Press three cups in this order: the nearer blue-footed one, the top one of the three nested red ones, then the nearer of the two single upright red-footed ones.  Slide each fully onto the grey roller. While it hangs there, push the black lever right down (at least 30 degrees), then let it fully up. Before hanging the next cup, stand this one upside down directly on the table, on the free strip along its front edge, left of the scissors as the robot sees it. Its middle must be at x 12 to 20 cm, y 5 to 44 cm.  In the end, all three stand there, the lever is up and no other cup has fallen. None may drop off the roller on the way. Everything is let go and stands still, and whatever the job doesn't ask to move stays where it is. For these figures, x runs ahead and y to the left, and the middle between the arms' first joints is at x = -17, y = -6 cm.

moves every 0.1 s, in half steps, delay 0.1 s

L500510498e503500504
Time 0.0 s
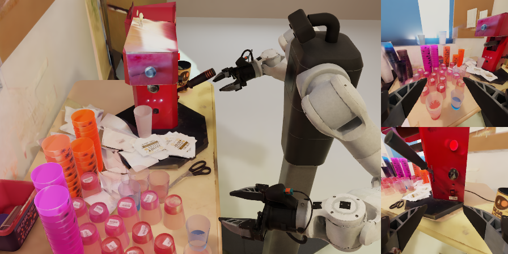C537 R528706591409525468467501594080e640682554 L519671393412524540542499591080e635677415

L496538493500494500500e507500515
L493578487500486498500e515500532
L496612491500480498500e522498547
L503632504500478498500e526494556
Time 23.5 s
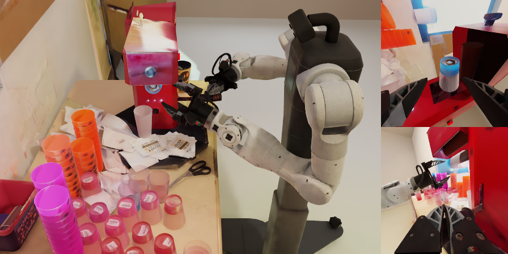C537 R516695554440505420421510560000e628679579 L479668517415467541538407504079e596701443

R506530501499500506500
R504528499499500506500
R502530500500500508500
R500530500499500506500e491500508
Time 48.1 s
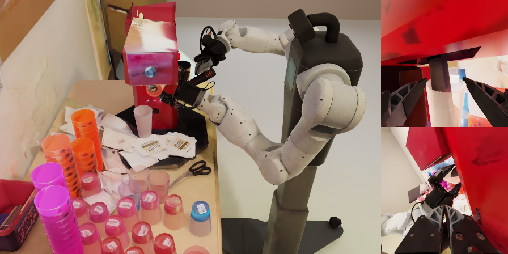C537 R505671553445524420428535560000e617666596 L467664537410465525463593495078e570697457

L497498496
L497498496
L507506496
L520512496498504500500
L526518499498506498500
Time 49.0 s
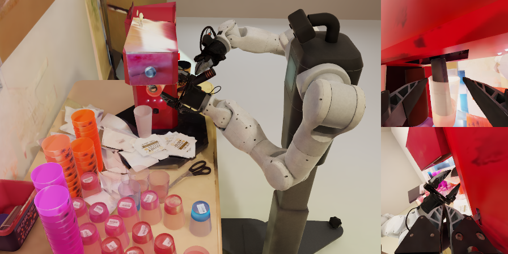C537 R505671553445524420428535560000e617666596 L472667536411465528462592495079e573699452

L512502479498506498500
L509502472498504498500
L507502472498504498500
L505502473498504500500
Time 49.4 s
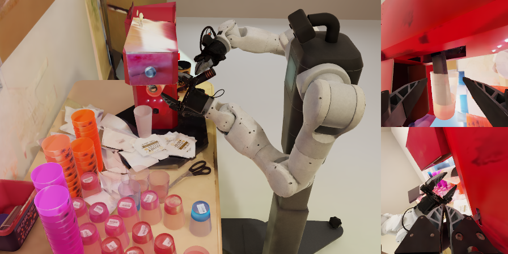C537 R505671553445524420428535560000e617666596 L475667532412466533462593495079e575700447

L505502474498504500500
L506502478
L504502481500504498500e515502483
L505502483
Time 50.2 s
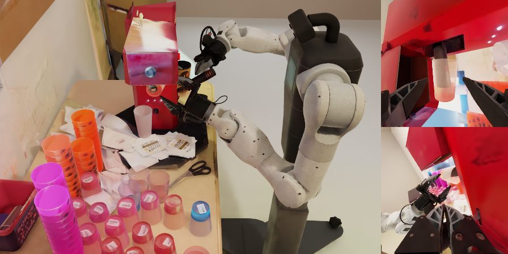C537 R505671553445524420428535560000e617666596 L477667524413466537462592495079e578701438

L502502489500502498500
L502502489
L502500489
L502502491500502500500
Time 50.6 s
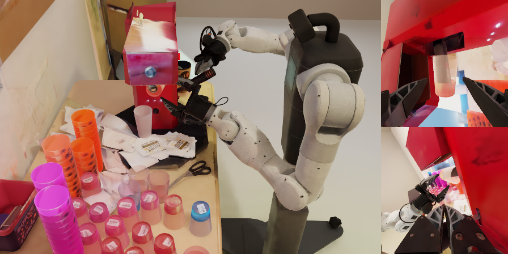C537 R505671553445524420428535560000e617666596 L477667522414467538462593495079e579701435

L500504492
L500502492
L503500493498502498500
L502502491
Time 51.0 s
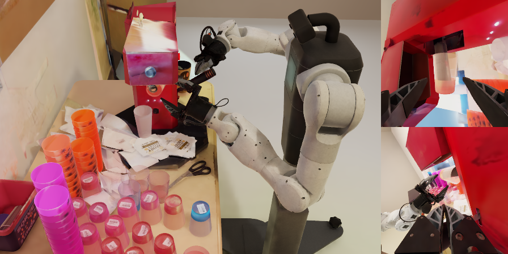C537 R505671553445524420428535560000e617666596 L477667521414467539462593496079e579701433

L502502489
L502502491
L501502494500502500500
L501504494
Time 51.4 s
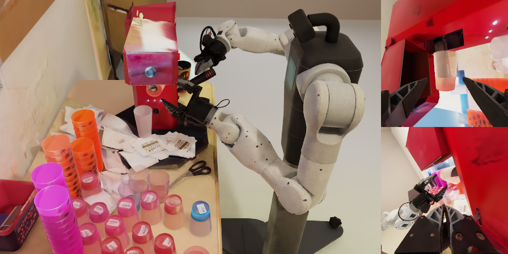C537 R505671553445524420428535560000e617666596 L478667519414467540463593496079e580701432

L501502494
L502502498537516482500
L502502498576530462500
L499500496587532458500
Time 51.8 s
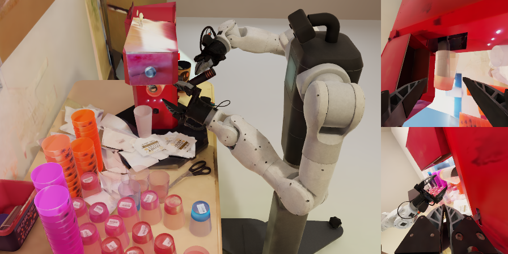C537 R505671553445524420428535560000e617666596 L478668519415468541472595518079e582701432

L499498496587532458500
L499502494587532458500
L499500494587530458500
Re502500500 L499502494548516476500e517498515
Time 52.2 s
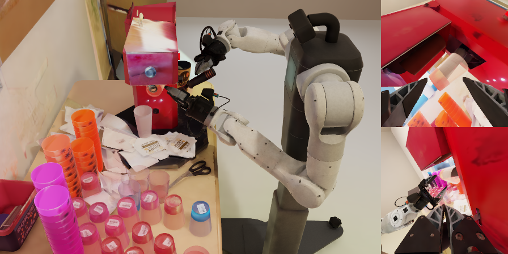C537 R505671553445524420428535560000e617666596 L478667519415467542512564576079e591701440

Re500500500 L499502496509502494500e491500487
L500500500537514482500
Re502500500 L503496504539516482500e503500504
L500500498548518476500
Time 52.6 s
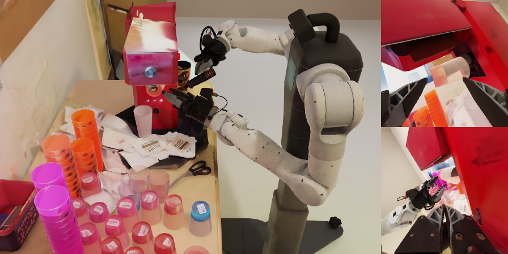C537 R505671553445524420428535560000e617666596 L478667518415467541527539588079e592701442

Re502500500 L500500502537516482500e502500502
Re502500500 L500500498509502496500e489500488
L502500500537514482500
Re500500500 L503500505537516482500e502500502
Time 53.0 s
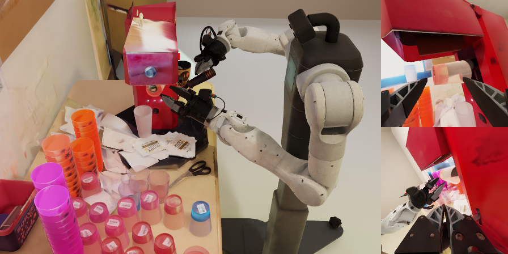C537 R505671553445524420428535560000e617666596 L478667518415468541539512591079e593701442

L500498498549518478500
Re500500500 L500500502539516482500e502500500
Re500500500 L499500496511502494500e489502486
L502498502537514482500
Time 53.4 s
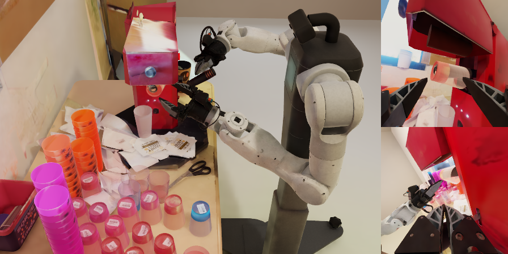C537 R505671553445524420428535560000e617666596 L478667518415468541548482586079e594701442

Re500500500 L503498505538516484500e500500498
L500498498549518478500
Re500500500 L500502502537516480500e500500498
L499500496548516476500
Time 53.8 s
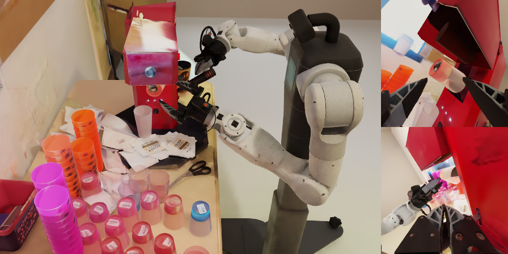C537 R505671553445524420428535560000e617666596 L478667518415468541552450569079e593701442

Re500500500 L502498500539514482500e500500498
L502498498549518478500
Re500500500 L502498502538516484500e499500496
L500500498549516478500
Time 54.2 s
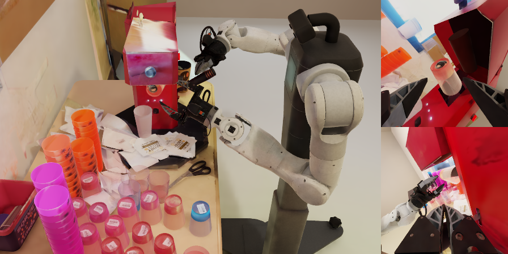C537 R505671553445524420428535560000e617666596 L478667518415467541549423541079e594701442

Re500500500 L500502502539514480500e500500500
Re500500500 L500504500509504494500e487502484
L502500502537516482500
L500498502537516482500
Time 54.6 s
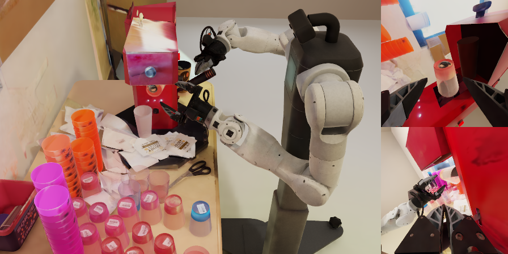C537 R505671553445524420428535560000e617666596 L478667518415468541541410515079e594701442

L500498498509502496500
hold
hold
hold
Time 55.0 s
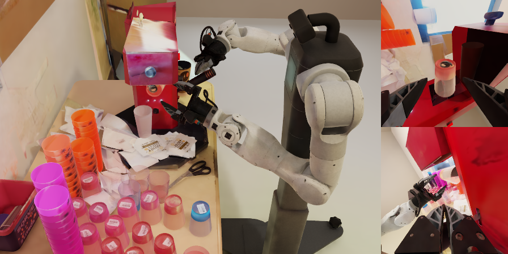C537 R505671553445524420428535560000e618666596 L478667518415467541538407505079e594701443

R506508501499500504500
R515518501500500508500
R521526502500502508500
R520526500500500508500
R520526500498500509500
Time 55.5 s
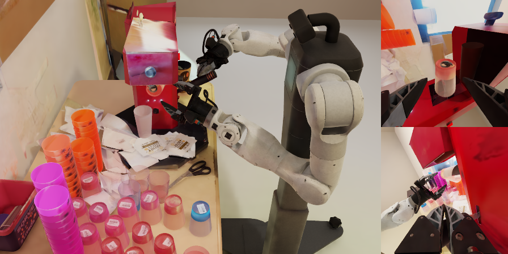C537 R508674553443521420426530561000e621668594 L478667518415467541538407505079e594701443

R516522499
R514524499498500502500
R512526500499500506500
R515532501499500506500
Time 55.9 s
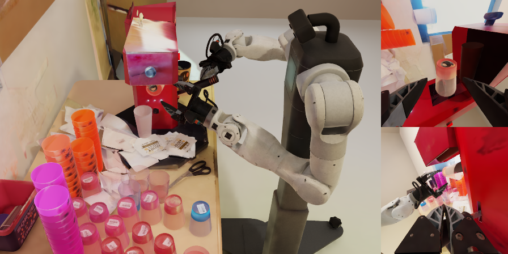C537 R510677553442517420425526560000e624669590 L478667518415467541538407505079e594701443

R515534501499500506500
R513532502499500506500
R513532502499500506500
R515532501500500508500
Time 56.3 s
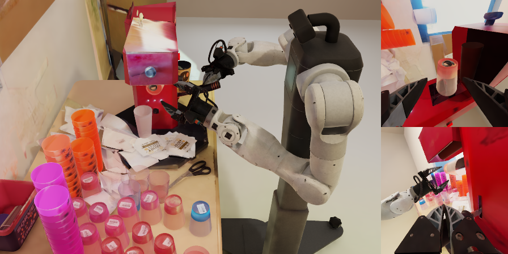C537 R513683553442513420423521560000e627671588 L478667518415467541538407505079e594701443

R513528502499500506500
R510530500497500505500
R508532500499500506500
R506532501500500508500
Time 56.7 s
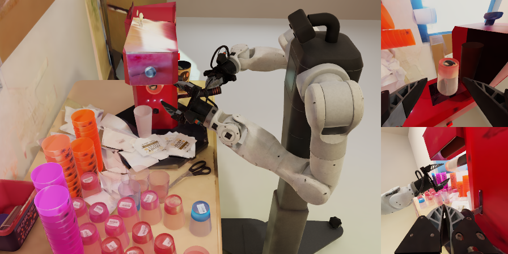C537 R515688553441510420421516560000e628673585 L478667518415467541538407505079e594701443

R506530501500500508500
R506532501500500508500
R506532501498500509500
R504532499497500507500
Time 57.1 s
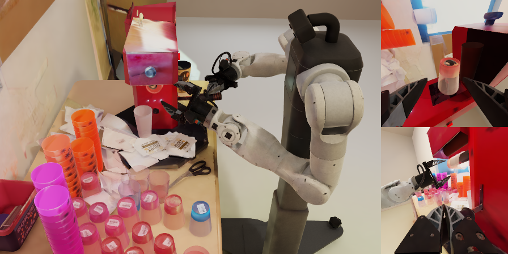C537 R516694554441505420420510559000e628675583 L478667518415467541538407504079e594701443

R504528499499500506500
R504528499500500508500
R502532500500500508500
R500530500499500506500
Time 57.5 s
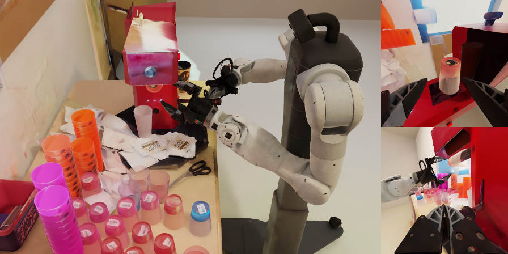C537 R517699554441501420420505559000e627678581 L478667518415467541538407504079e594701443

R500518500e497498505
R500508500e500492510
R498466498501500485500
R495428497500500471500
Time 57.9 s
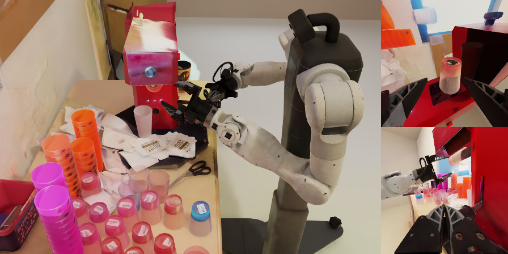C537 R516701554440500420420506560000e626677582 L478667518415467541538407504079e594701443

R486404493502498469500
R478404490503498465500
R467408490504498469500
R461416489504496471500
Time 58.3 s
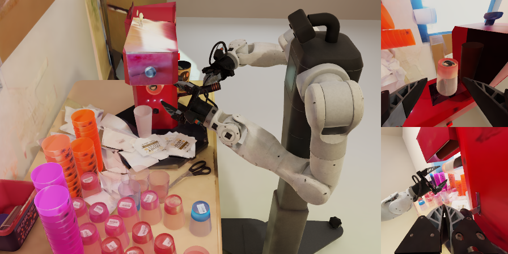C537 R512682554441515421425526561000e626669589 L478667518415467541538407504079e594701443

R464438493504496479500
R470454494504496489500
R485478497501498494500
R494492499
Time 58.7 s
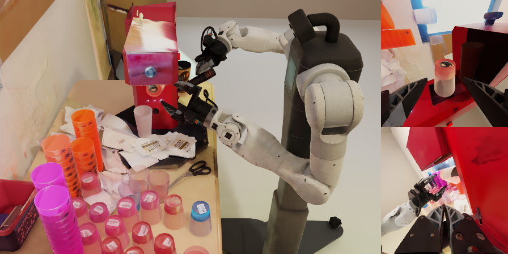C537 R506670553445524420429536560000e619664597 L478667518415467541538407504079e594701443

hold
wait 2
L485494507e478502500
L451480522502498500500e427502502
L425466531500496502500e391498504
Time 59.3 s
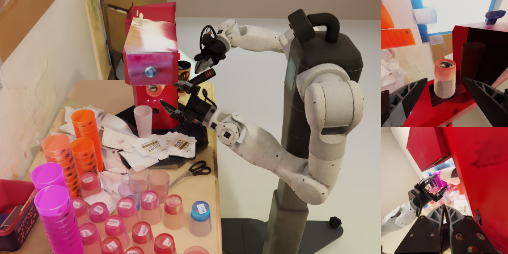C537 R505670553445524420429536560000e618663598 L475666519414468540537407504079e591701443

L438466529e405492503
L470482514e455494501
L493498504
L498504500
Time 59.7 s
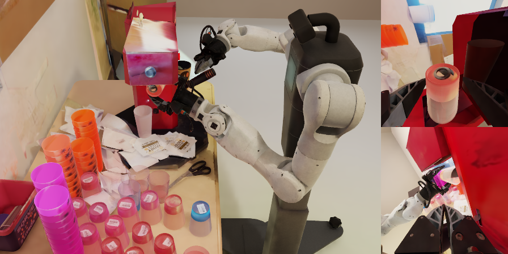C537 R505670553445524420429536560000e618663598 L466661523414466539538408504079e577701444

L498504500
L498504500
L498504500
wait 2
L500502500500498500474
L500502500500498500474
L500500500500500500486
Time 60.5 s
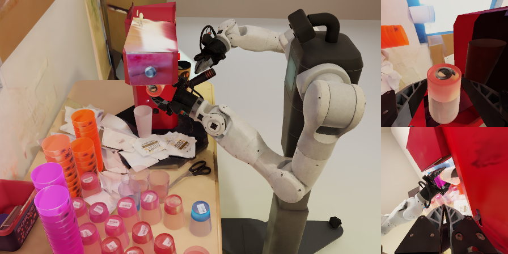C537 R505670553445524420429536560000e618663598 L466662523414467538538408505064e577701444

L500498500500500500493
L500498500500500500493
L502498500500500500493
L502498500
L500498500
